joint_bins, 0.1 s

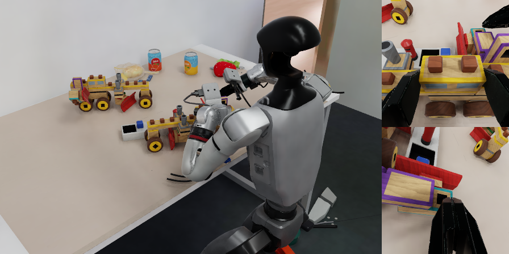R joints -41 -62 30 0 26 14 41, 366 -118 94, 55 65 -52, 83 -36 43, 0. L joints -36 25 -23 -44 -87 63 68, 289 4 116, 81 -39 -43, -43 -90 1, 63. Camera -525 738 754, 65 -54 -54, -64 -77 -1

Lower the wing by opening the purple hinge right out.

128 128 128 128 128 128 128 0 129 134 133 129 129 128 120 152
